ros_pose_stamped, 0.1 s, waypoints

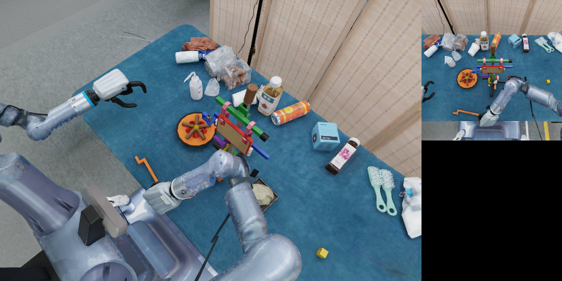R 240 11 100, 45 14 -88, -89 17 -43, 28, tips -8 95 116, -21 121 143, -24 79 88, -41 80 80, -57 82 66. L 356 330 170, 47 -46 -76, 84 -2 54, 51, tips 2 92 129, 19 133 151, 19 78 80, 37 82 73, 54 83 64. Camera 181 -221 850, 32 34 -89, 73 -68 0
right_pose: {position: {x: 0.2401, y: 0.0107, z: 0.0997}, orientation: {x: -0.636, y: 0.732, z: -0.098, w: 0.223}}
right_gripper: {position: 0.0277}
right_thumb: {thumb_x: -0.0078, thumb_y: 0.0953, thumb_z: 0.1165}
right_index: {index_x: -0.0214, index_y: 0.1207, index_z: 0.1427}
right_middle: {middle_x: -0.0236, middle_y: 0.0787, middle_z: 0.0881}
right_ring: {ring_x: -0.0413, ring_y: 0.0804, ring_z: 0.0796}
right_little: {little_x: -0.0567, little_y: 0.0825, little_z: 0.0656}
left_pose: {position: {x: 0.3557, y: 0.3303, z: 0.1698}, orientation: {x: 0.715, y: 0.605, z: 0.033, w: 0.348}}
left_gripper: {position: 0.0509}
left_thumb: {thumb_x: 0.0022, thumb_y: 0.0916, thumb_z: 0.1291}
left_index: {index_x: 0.0193, index_y: 0.1327, index_z: 0.1508}
left_middle: {middle_x: 0.0189, middle_y: 0.0778, middle_z: 0.0802}
left_ring: {ring_x: 0.0368, ring_y: 0.0815, ring_z: 0.0734}
left_little: {little_x: 0.0542, little_y: 0.0826, little_z: 0.0644}

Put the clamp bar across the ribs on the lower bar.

right_pose: {position: {x: 0.2123, y: 0.0197, z: 0.0661}, orientation: {x: -0.645, y: 0.739, z: -0.035, w: 0.190}}
right_gripper: {position: 0.0249}
right_ring: {ring_x: -0.0412, ring_y: 0.0804, ring_z: 0.0794}
left_pose: {position: {x: 0.3551, y: 0.3305, z: 0.1701}, orientation: {x: 0.714, y: 0.607, z: 0.034, w: 0.349}}
left_gripper: {position: 0.0492}
left_thumb: {thumb_x: 0.0023, thumb_y: 0.0912, thumb_z: 0.1296}
left_index: {index_x: 0.0193, index_y: 0.1330, index_z: 0.1509}
